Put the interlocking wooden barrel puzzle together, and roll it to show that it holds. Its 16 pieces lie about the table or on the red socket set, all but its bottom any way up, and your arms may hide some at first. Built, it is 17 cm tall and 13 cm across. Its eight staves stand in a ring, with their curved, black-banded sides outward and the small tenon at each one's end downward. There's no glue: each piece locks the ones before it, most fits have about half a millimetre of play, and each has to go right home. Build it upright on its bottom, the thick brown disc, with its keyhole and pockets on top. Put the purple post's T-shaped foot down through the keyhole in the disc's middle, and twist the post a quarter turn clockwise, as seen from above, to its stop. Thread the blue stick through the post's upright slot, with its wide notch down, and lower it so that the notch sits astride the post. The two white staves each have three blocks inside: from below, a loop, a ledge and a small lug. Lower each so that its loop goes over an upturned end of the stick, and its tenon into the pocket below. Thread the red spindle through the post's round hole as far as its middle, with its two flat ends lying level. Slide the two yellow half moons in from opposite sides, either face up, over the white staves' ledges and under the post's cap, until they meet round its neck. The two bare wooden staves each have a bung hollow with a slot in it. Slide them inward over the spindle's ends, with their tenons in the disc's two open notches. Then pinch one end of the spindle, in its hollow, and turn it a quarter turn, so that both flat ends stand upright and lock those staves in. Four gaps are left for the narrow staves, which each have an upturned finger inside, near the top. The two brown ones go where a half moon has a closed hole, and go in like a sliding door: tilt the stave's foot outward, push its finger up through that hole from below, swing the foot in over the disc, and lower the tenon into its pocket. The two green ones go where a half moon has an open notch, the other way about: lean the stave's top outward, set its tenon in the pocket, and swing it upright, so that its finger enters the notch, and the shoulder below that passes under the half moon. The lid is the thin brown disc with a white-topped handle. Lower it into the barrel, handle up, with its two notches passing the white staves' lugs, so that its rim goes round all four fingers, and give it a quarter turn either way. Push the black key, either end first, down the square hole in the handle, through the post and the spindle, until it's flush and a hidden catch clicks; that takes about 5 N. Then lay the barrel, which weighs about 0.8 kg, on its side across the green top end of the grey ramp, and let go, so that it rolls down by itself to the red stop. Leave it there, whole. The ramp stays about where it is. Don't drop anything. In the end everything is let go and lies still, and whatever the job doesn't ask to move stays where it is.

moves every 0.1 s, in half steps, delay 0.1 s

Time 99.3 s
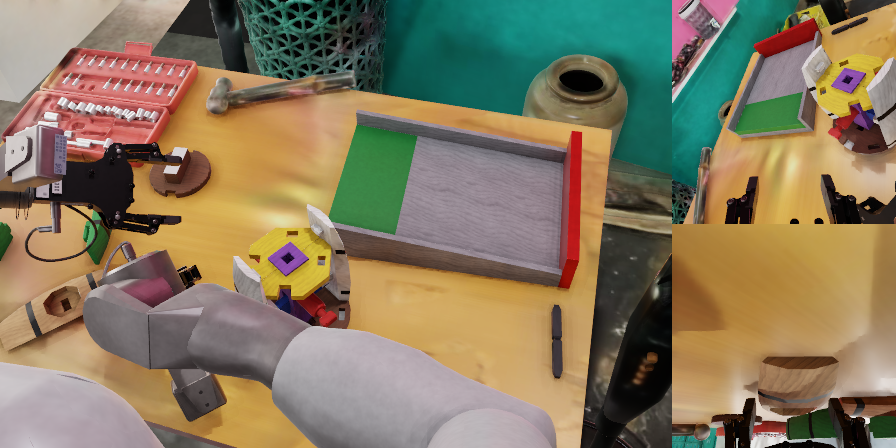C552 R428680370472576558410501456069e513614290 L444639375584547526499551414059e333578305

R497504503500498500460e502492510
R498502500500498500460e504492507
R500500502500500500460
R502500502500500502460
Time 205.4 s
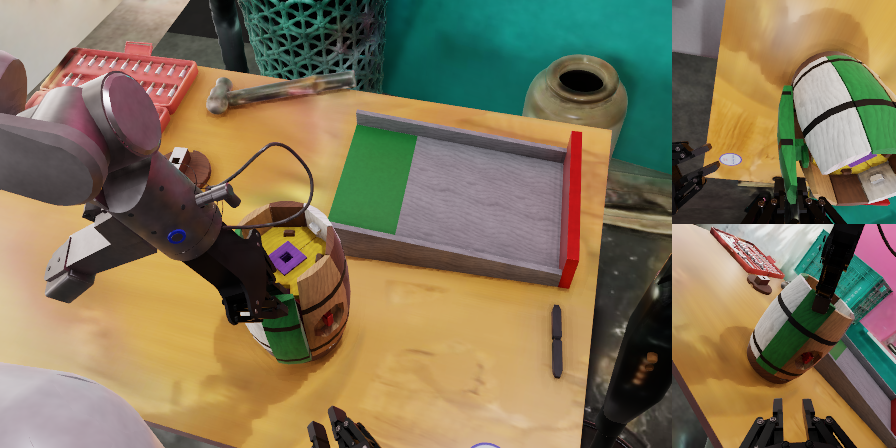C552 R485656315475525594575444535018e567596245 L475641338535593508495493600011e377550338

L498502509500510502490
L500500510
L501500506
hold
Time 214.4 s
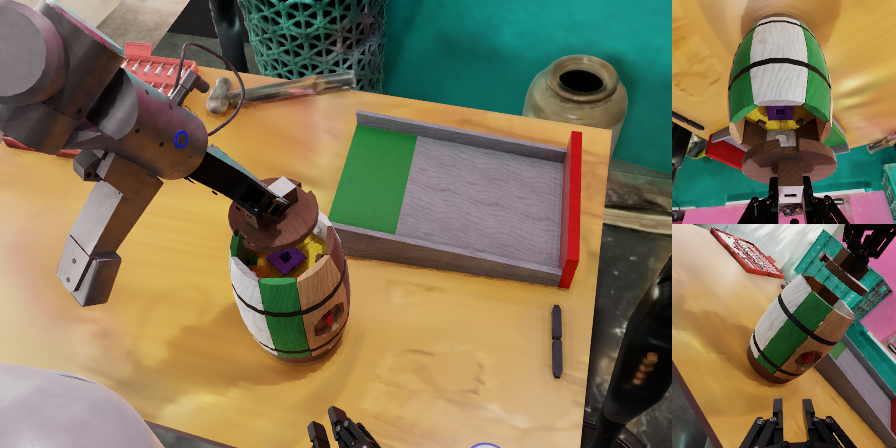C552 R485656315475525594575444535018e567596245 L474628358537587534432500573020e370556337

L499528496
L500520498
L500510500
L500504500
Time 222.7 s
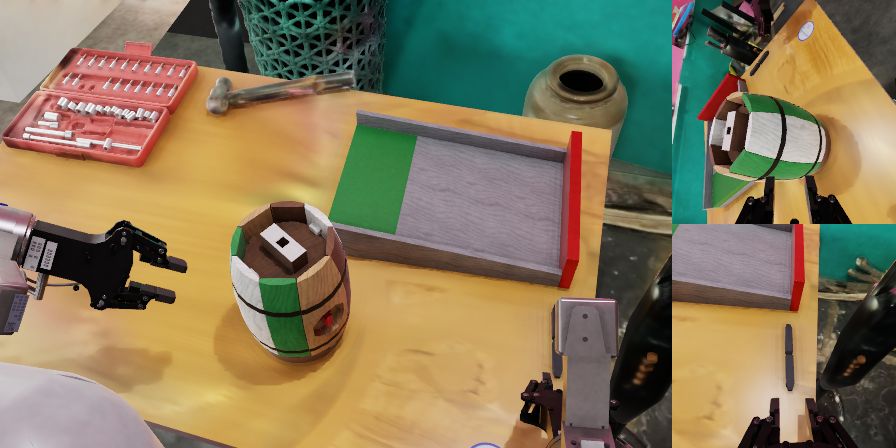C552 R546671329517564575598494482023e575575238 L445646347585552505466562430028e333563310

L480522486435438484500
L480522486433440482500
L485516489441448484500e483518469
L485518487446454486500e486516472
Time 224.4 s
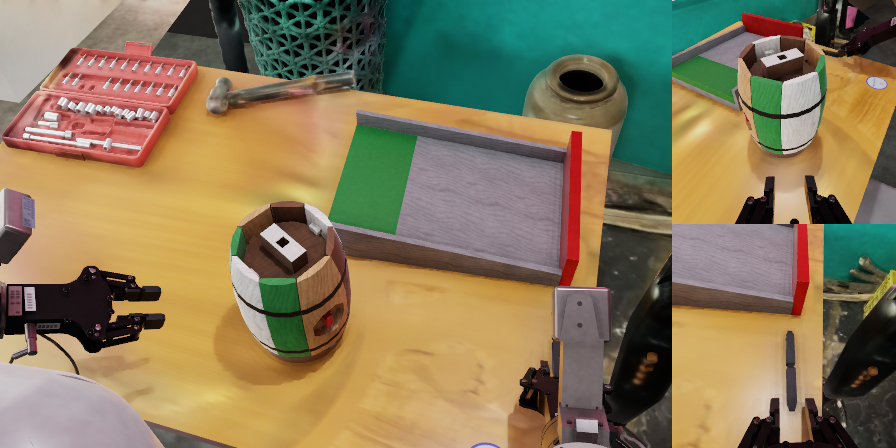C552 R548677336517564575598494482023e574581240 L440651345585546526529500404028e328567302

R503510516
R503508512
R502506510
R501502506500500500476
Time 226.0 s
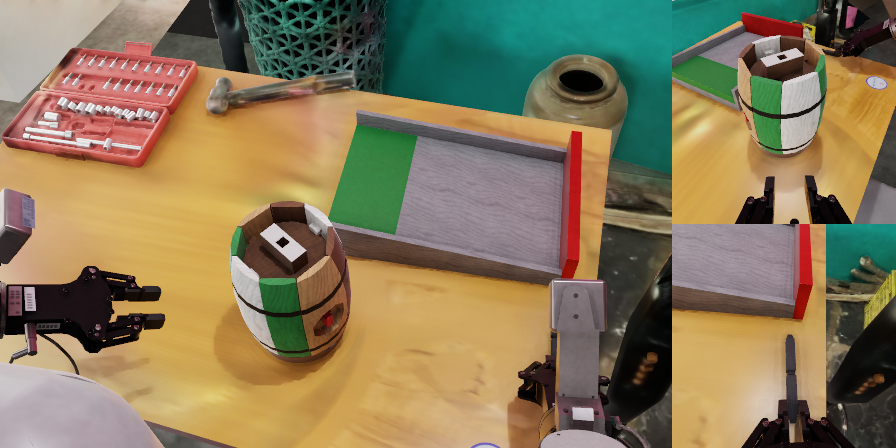C552 R548678339517564574598494482009e573583242 L440651345585546526529500404028e328567302

R502452502
R492436502500488490492
R480424504498476482492
R465424510496454464492
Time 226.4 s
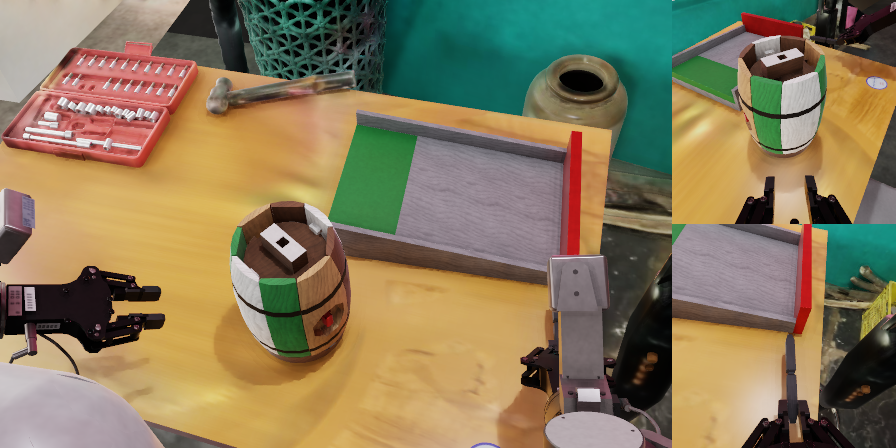C552 R546666339515565575599487491009e575575240 L440651345585546526529500404028e328567302

R452432515496434448492
R453442517498430443492
R456448516498430443492
R461446519501430442492
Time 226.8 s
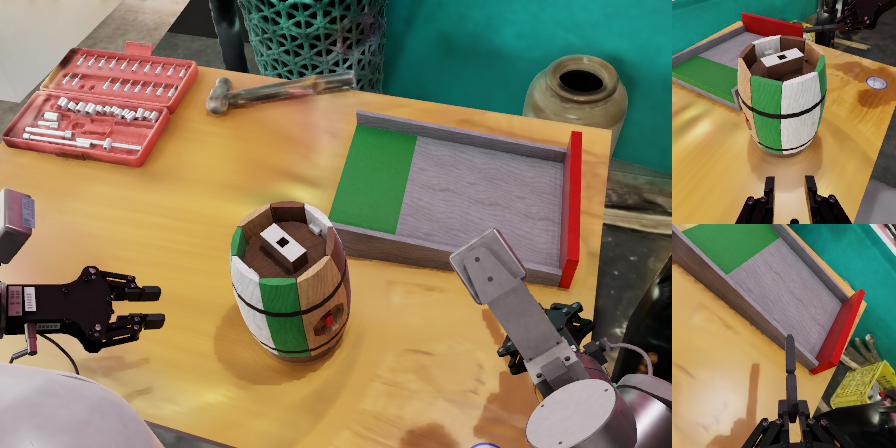C552 R537655342503563578581453535009e577569238 L440651345585546526529500404028e328567302

R464444522503430442492
R468444523504430446492
R469436527509430447492
R471436527511430446492
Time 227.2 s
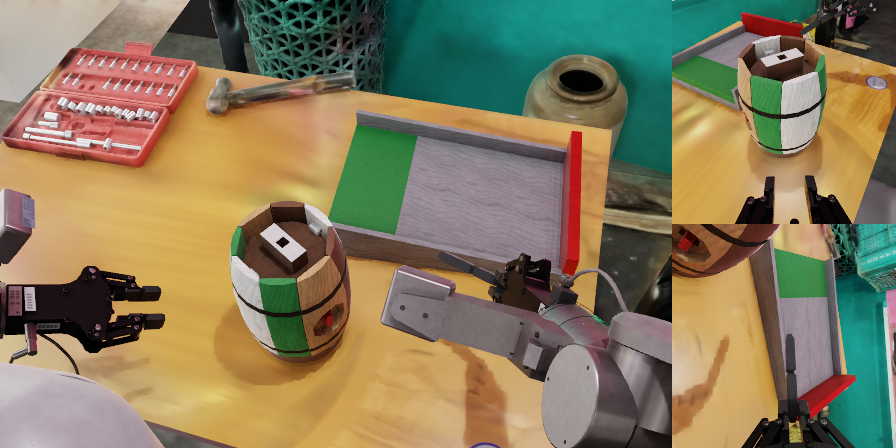C552 R528644345487564576527428564009e577564237 L440651345585546526529500404028e328567302

R465436526511430446492
R463438527514430446492
R459440526517428447492
R450446523517428447492
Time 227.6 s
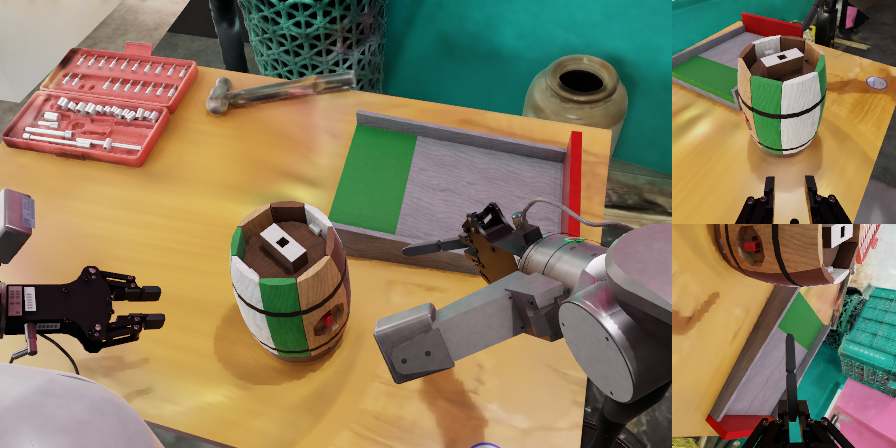C552 R520633349473566570461426555009e577563238 L440651345585546526529500404028e328567302

R444444527521430448492
R424444527524428452492e493562551
R414446527526426451492e485576569
R400454520525426456492
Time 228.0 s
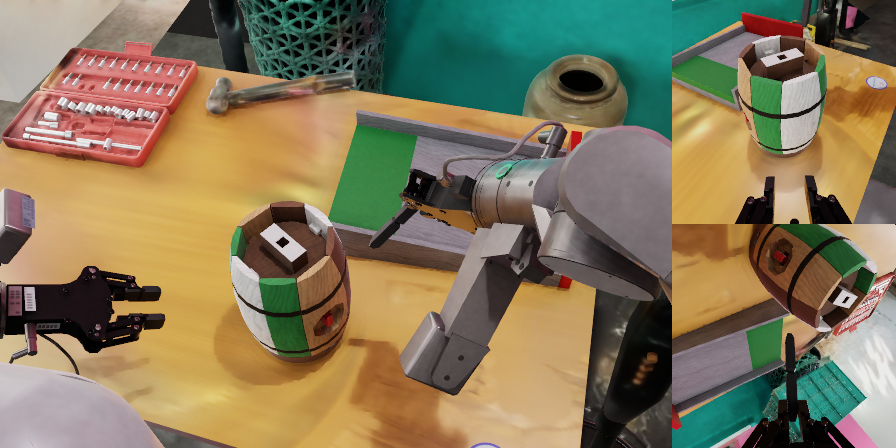C552 R506622353464569562416447509009e576571247 L440651345585546526529500404028e328567302

R396454519525426456492
R392452514526426453492
R388458504526426453492
R410474502521442465492
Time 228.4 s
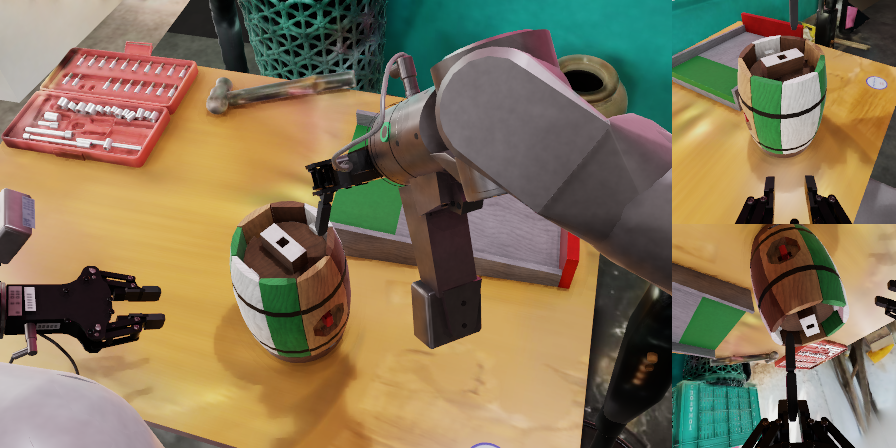C552 R486615355458574552413483453009e570581266 L440651345585546526529500404028e328567302

R434490500515460474492
R469512499505480487492e495474532
R487524499500494498492e510470506
R509526504
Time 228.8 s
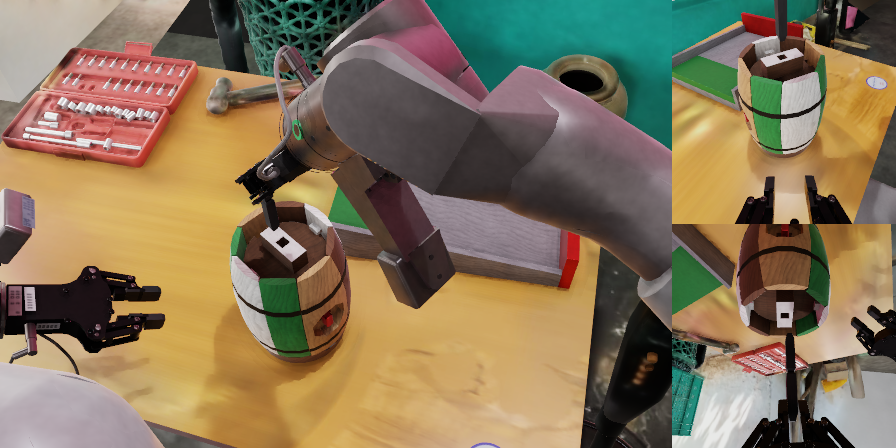C552 R474614355456576548426500432009e565581279 L440651345585546526529500404028e328567302

R504522501
R502514500
R502510498e506484499
R502506498e506484499
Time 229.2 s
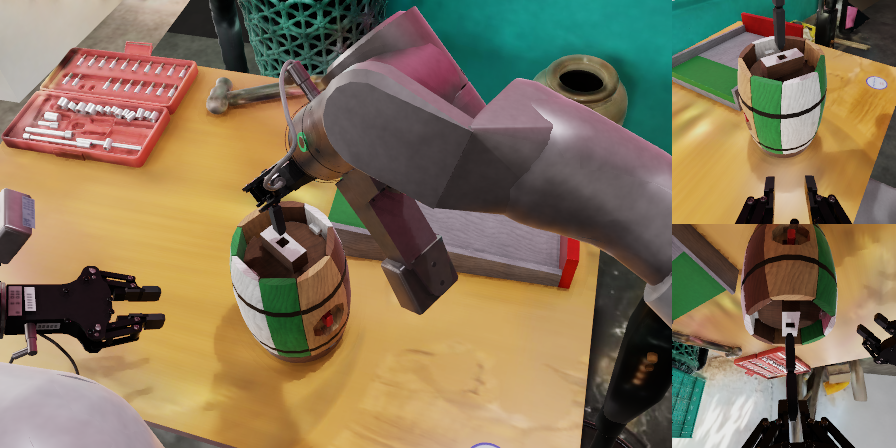C552 R474617355457576548426501433009e566579279 L440651345585546526529500404028e328567302

R504502501
hold
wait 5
R502500500502498500492e510468498
R502500500e512462497
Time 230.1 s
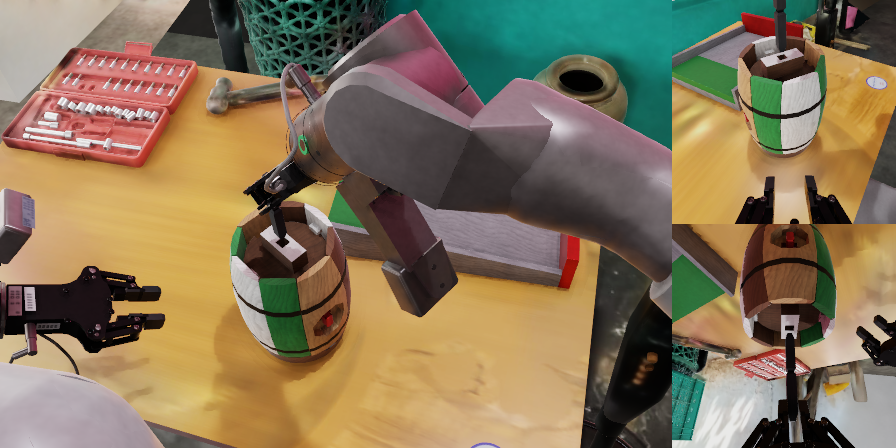C552 R474618355456576548426500432009e567577279 L440651345585546526529500404028e328567302

R506500501
hold
R497500497
R497500497e506480499
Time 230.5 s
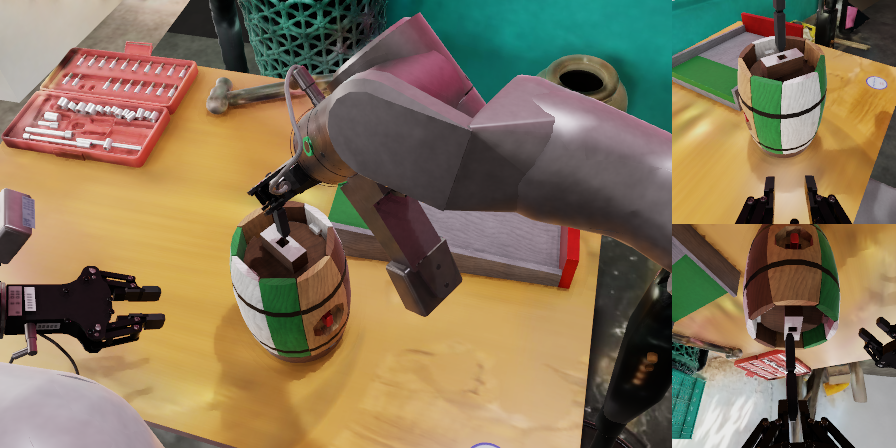C552 R475618355457576548426501432009e568572278 L440651345585546526529500404028e328567302

R497500497500498502492e506476499
R502502498
R502506498500496500492
R500508498
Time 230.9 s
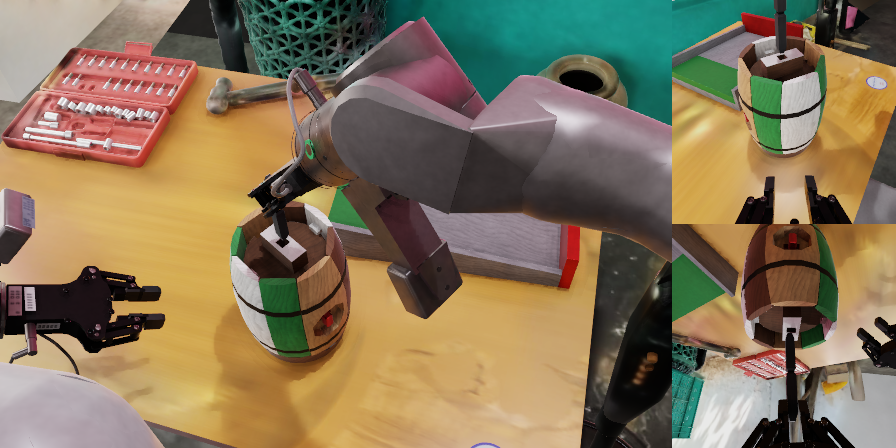C552 R475619355455576547428501431009e569570278 L440651345585546526529500404028e328567302

R502508502
R502510502e502486500
R500508500e502484502
R502506500
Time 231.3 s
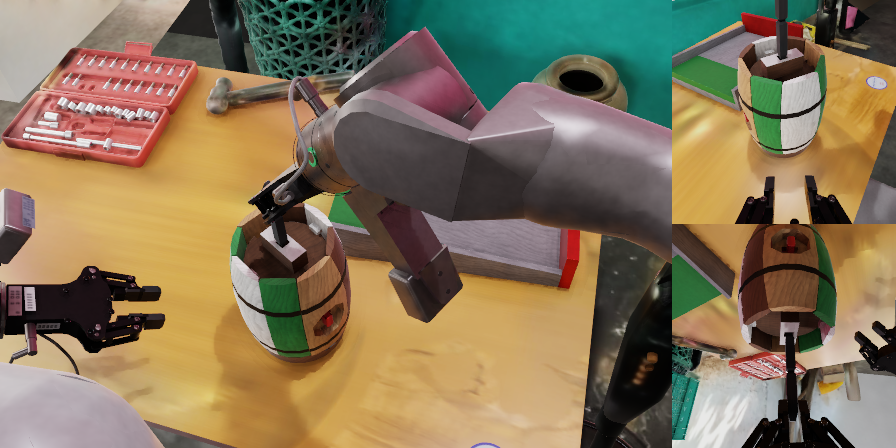C552 R475620355455576547428500430009e569569278 L440651345585546526529500404028e328567302

R500506502
R502510502
R502508502
R500510498
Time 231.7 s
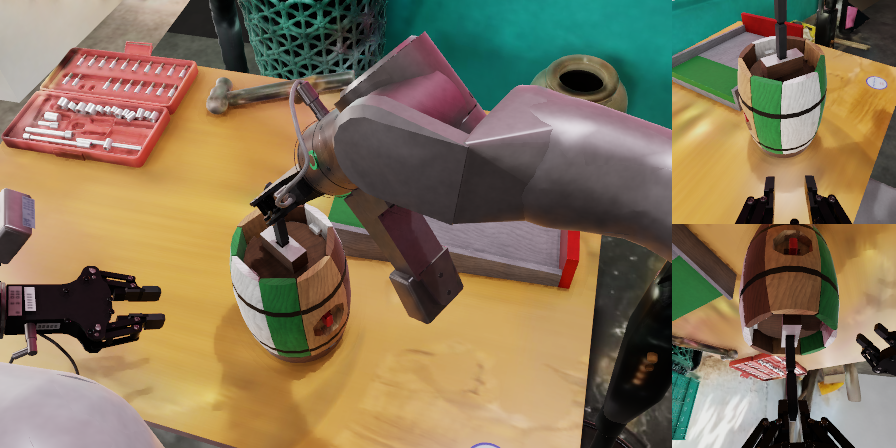C552 R475621355455576547428501430009e569568278 L440651345585546526529500404028e328567302

R500512500
R500514500500502500492
R500512498e500492502
R499512496e500490502
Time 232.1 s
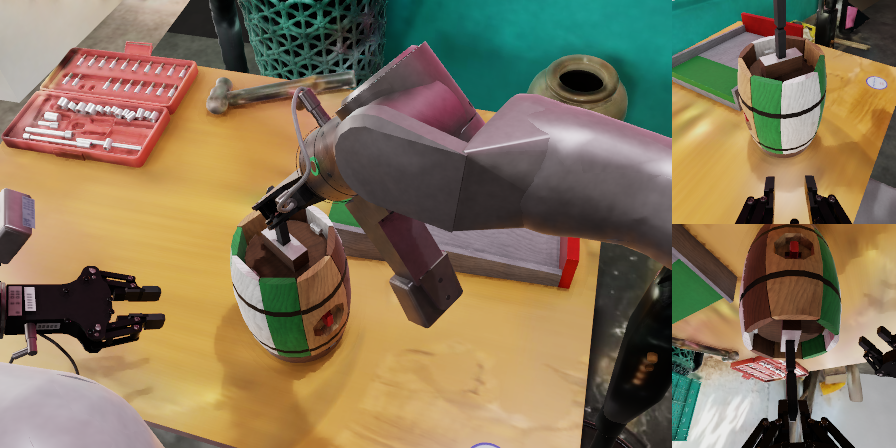C552 R475624355455575548427501431009e569568278 L440651345585546526529500404028e328567302

R500508500
R500508500
R500510500
R500510500500502500492
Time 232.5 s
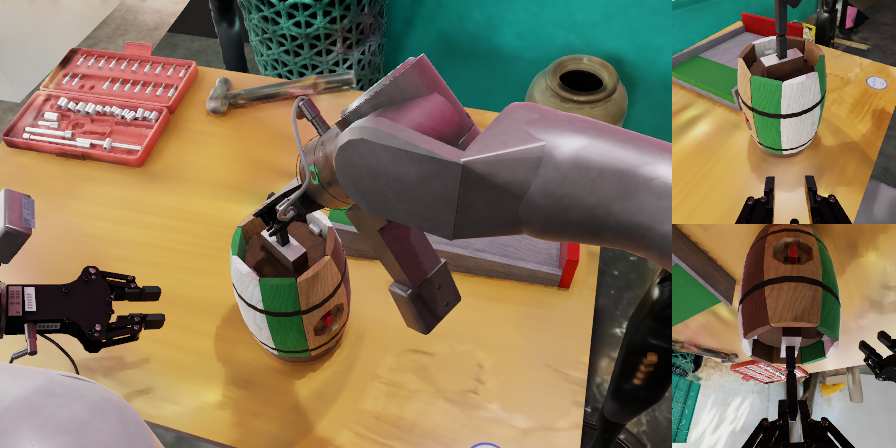C552 R475624355455575548428501431009e569568278 L440651345585546526529500404028e328567302

R500512498
R499512496
R499512496
R500512498
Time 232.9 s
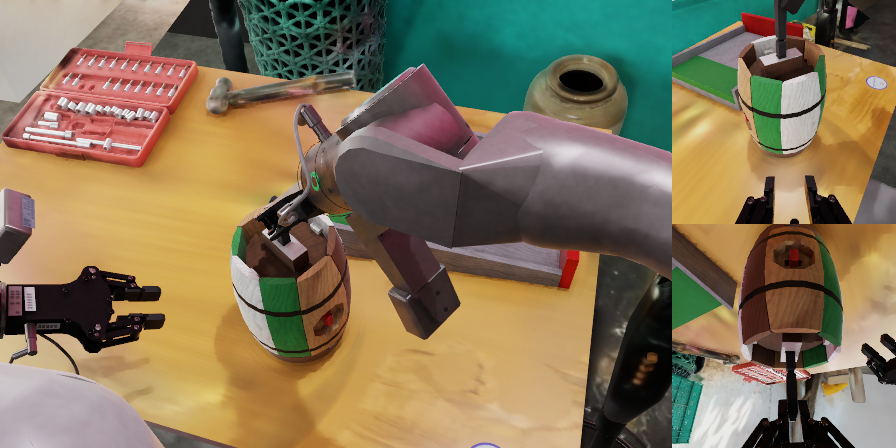C552 R475626355456575549427501432009e569568278 L440651345585546526529500404028e328567302

R498514498
R500514498498502500492
R500512498
R500512498
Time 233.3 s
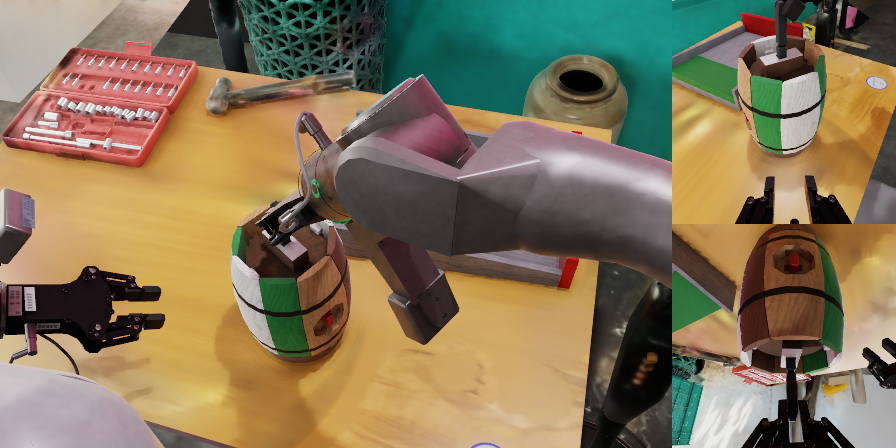C552 R475628355456575549427501432009e569569278 L440651345585546526529500404028e328567302

R500512498
R500514498
R500514500
R500512498
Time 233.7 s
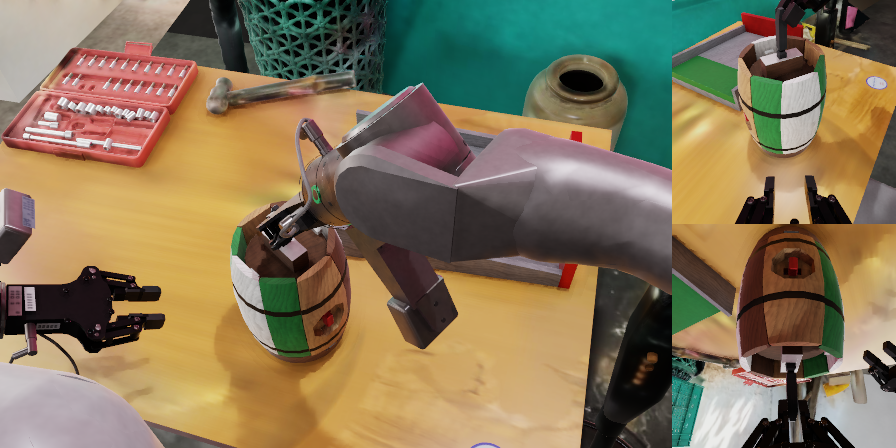C552 R475630355456575549426501432009e569570278 L440651345585546526529500404028e328567302

R500510498
R500510500
R500512500
R500514500
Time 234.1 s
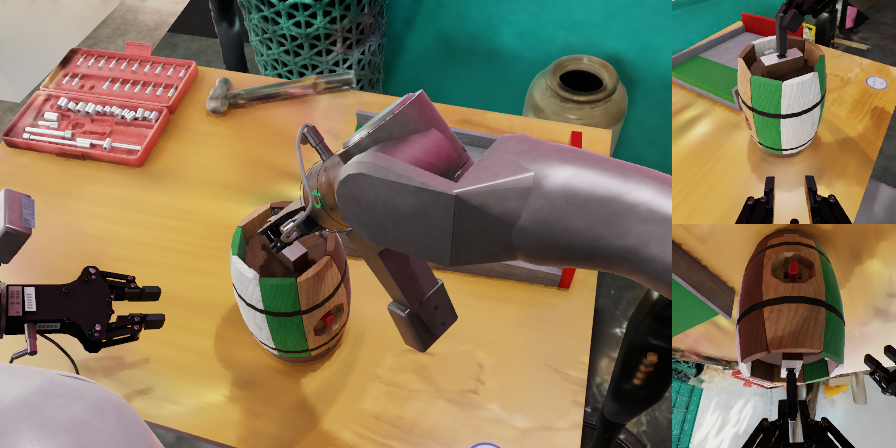C552 R475631355456575549426501432009e569570278 L440651345585546526529500404028e328567302

R500512498
R500510498
R500510500
R500512500
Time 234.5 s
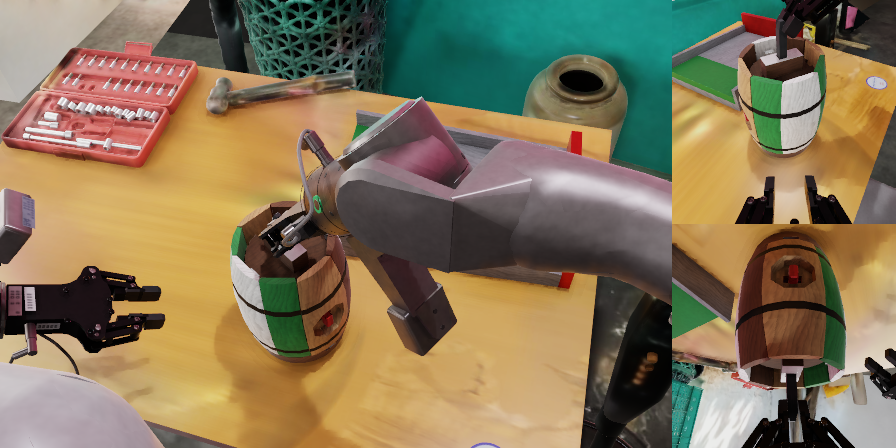C552 R475632355456575549426501432009e569570278 L440651345585546526529500404028e328567302

R500514498
R502514498
R502516498
R502518498
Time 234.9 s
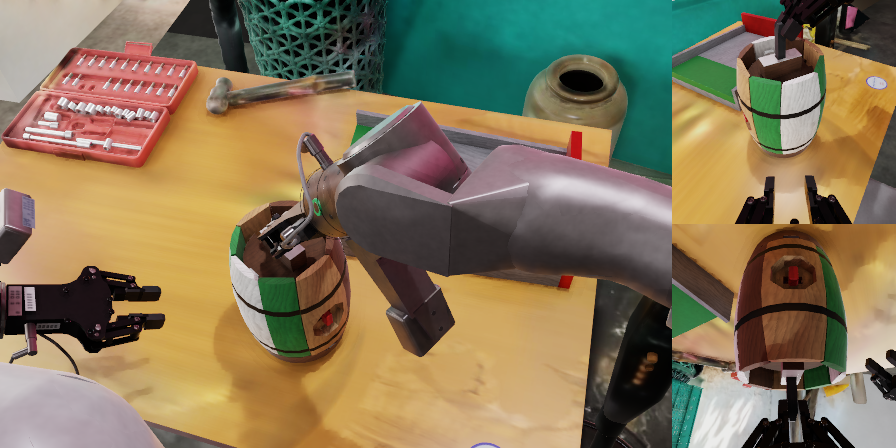C552 R475633355455575549427501432009e569571278 L440651345585546526529500404028e328567302

R503520497
R503520497
R503516497
R502508498
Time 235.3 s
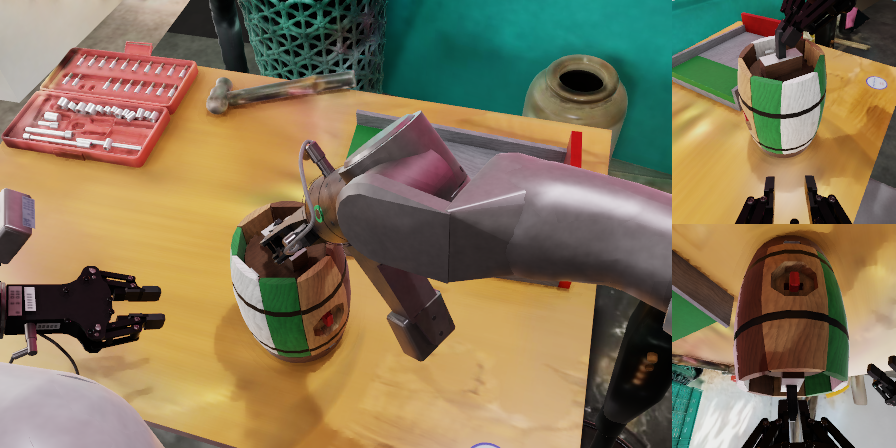C552 R475635355456575549426501432009e569571278 L440651345585546526529500404028e328567302

R502508498
R502508498
R502504498
R500504498
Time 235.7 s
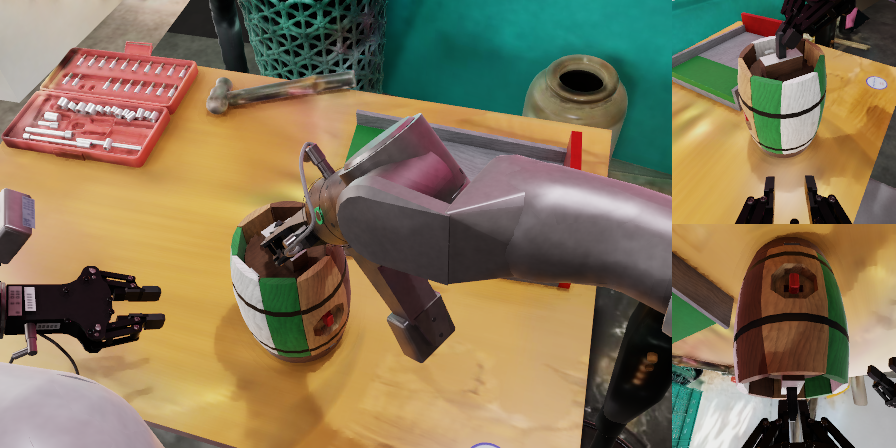C552 R475636355456575549426501432009e569572278 L440651345585546526529500404028e328567302

R500504498
R502504498
R502504498
R500504498
R500504498
R502504498
R502504498
R500504498
R500504498
R502504498
R502504498
R500504498
R500504498
R502504498
R502504498
R500504498
R500504498
R502504498
R502504498
R500504498
R500504498500500500514
R502504498500500500510
R500504498500500500507
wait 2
